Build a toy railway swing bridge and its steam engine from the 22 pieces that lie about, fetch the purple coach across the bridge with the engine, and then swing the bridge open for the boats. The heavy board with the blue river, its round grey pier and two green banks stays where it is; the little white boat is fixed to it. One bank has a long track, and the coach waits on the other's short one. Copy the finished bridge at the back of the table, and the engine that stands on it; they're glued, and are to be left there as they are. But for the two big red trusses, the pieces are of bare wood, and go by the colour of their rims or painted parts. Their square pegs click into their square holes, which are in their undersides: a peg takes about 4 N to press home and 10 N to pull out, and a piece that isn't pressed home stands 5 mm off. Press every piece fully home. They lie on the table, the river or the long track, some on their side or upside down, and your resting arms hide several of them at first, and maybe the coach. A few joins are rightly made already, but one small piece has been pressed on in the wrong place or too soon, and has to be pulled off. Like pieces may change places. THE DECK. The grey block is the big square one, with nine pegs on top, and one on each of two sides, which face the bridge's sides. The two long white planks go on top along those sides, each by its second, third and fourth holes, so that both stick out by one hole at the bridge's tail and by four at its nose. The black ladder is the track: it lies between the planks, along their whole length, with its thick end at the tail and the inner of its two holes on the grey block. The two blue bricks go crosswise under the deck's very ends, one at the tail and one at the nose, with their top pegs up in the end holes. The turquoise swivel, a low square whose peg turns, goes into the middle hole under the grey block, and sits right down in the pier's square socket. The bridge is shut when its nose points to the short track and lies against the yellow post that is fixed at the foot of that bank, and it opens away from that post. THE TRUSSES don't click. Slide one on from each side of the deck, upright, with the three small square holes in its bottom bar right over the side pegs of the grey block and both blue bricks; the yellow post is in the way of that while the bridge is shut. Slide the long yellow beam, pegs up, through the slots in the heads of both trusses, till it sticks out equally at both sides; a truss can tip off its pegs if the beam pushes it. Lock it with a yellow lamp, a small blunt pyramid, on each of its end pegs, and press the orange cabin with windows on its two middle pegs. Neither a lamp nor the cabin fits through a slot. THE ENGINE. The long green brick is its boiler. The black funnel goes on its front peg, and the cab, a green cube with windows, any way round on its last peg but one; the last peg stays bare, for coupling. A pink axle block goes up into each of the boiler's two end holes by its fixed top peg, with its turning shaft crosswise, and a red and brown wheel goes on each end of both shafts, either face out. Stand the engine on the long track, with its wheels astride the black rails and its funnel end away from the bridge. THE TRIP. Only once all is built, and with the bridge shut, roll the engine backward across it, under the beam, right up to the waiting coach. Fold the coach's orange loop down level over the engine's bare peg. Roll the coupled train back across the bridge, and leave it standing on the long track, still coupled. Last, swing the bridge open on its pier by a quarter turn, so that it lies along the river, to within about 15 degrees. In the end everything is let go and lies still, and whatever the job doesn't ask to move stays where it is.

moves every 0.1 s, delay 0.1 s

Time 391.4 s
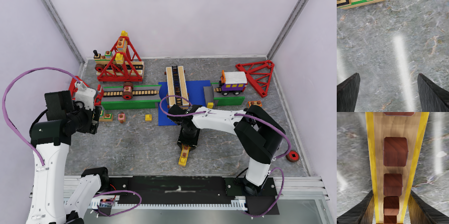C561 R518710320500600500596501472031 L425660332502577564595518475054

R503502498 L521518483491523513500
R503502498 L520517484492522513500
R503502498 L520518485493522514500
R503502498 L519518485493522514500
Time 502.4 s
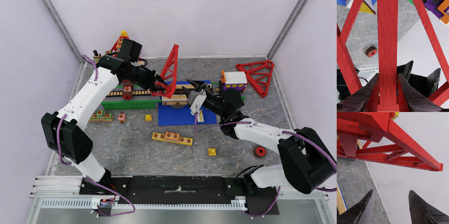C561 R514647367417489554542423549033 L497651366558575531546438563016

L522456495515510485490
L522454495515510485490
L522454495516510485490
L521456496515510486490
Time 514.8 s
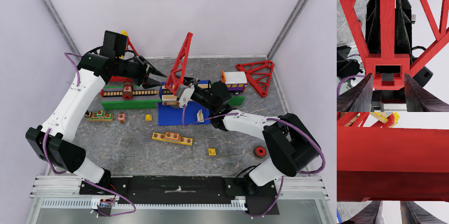C561 R505646374417488554542423548016 L496632360574560531543423547029

L500502502
L500502502
L500502502
L500502502
L500502502
L500502502
L500502502
L500502502
L500502502
L500502502
L500502502
L500502501
L490509498506501506500
L479517496512502512500
L470525493516504518500
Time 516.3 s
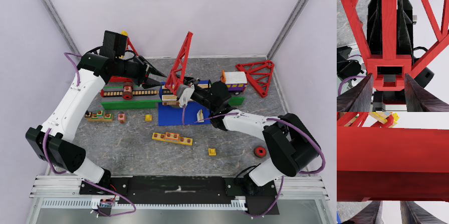C561 R505646374417488554542423548016 L495633360573560532544423546029

L463526491520504522500
R496496512495502501490 L462523489521506523500
R491491525490505502490 L460525488521506525500
R488494536485507504490 L460528489519507526500
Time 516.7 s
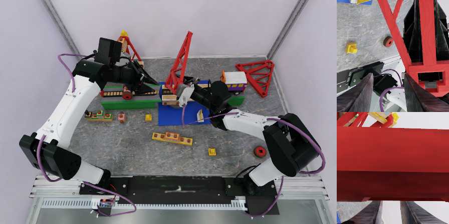C561 R504644375417487555543424548016 L487640358564566538559425531029

R487507540480509504490 L459531490518507528500
R488526541475510502490 L459531490516507528500
R488536540472510502490 L458531490515507529500
R489535540472511503490 L458530490515508529500
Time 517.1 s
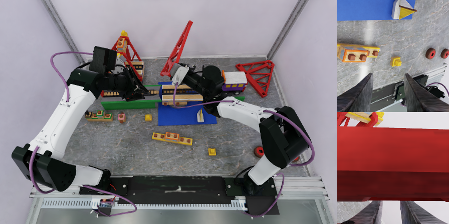C561 R501639388423490563552432552016 L476648355552572545576436514029

R490532538473512504490 L457529491514508530500
R491532537473514505490 L457528491513509530500
R492533536472515506490 L458527493512509530500
R494537533472516507490 L458527493511509530500
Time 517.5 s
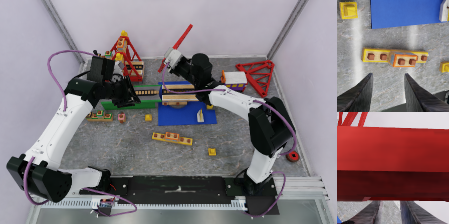C561 R498643401432501573562448558016 L466656352538578549590456500029

R495541530472516507490 L458527493511510530500
R498545526473517507490 L459526494511510530500
R500546523473518507490 L459524496511511530500
R502543518476518506490 L477515513512509519500
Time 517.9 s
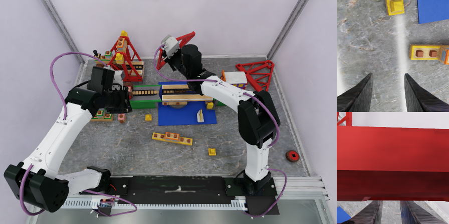C561 R497650411444513582575466557016 L456665348524582552597480486029

R503539513479517505490 L495506529513507508500
R503536509482515505490 L510500542514505498500
R504534506484515505490 L518498547514504493500
R504534505485515505490 L523497547513505489500
